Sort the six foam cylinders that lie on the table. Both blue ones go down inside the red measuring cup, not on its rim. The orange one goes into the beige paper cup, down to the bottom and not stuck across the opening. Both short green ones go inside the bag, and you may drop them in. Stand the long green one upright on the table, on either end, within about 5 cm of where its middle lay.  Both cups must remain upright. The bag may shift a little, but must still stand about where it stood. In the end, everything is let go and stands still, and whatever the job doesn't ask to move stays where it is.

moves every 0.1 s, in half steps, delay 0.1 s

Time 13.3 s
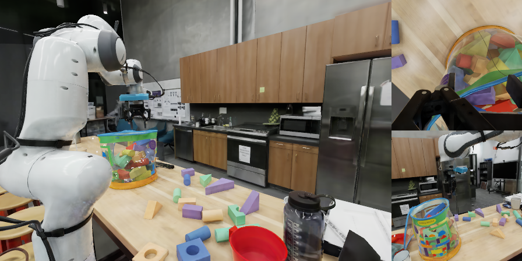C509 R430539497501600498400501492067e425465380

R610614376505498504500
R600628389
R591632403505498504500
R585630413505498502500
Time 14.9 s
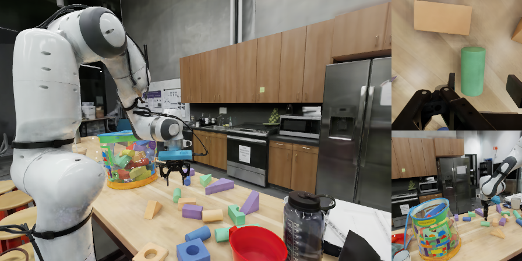C509 R475598455500600498400500496067e433462371

R504498519504494500500
R504498519503494499500
R503498517502494501500
R502498514
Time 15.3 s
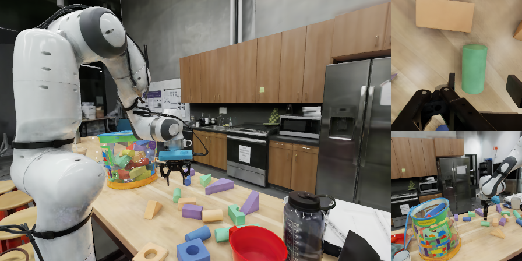C509 R475598456500600499400500494067e433462371

R502500514
R501500512
R499502506
R498502504
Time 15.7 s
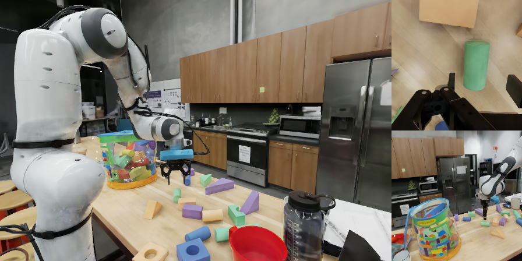C509 R476597457500600500400500493067e434463372

hold
hold
R497498497
R497498497
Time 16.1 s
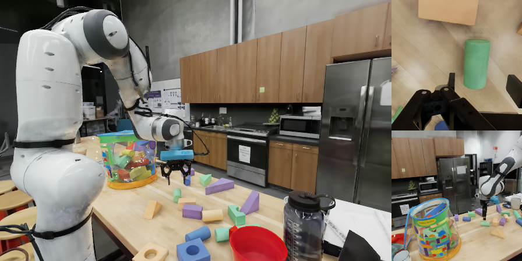C509 R475598458500600500400500493067e434463373

R500498496
R500498496
R500498496
R500498496
R497498497
R499498497
R499496497
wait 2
R497532501
R497568503
R497590503
R500604504
